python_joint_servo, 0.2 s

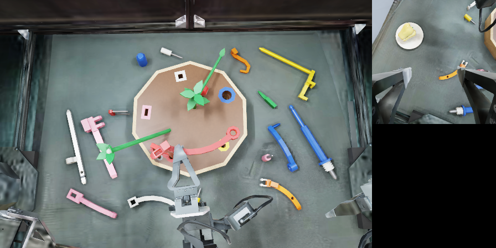R joints 15 -46 46 4 59 -8, -76 -245 217, -19 48 -86, 93 38 0, 62. L joints -17 40 -10 78 109 -33, 66 22 203, 100 8 -1, 1 2 100, 10. Camera 2 5 718, 22 1 -98, -1 -100 -1
right.servo_j([0.256, -0.811, 0.800, 0.075, 1.023, -0.134])
right.gripper.move(0.062)
left.servo_j([-0.304, 0.695, -0.168, 1.353, 1.906, -0.582])
left.gripper.move(0.010)

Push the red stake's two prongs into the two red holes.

right.gripper.move(0.063)
left.servo_j([-0.304, 0.707, -0.167, 1.353, 1.907, -0.583])
left.gripper.move(0.000)
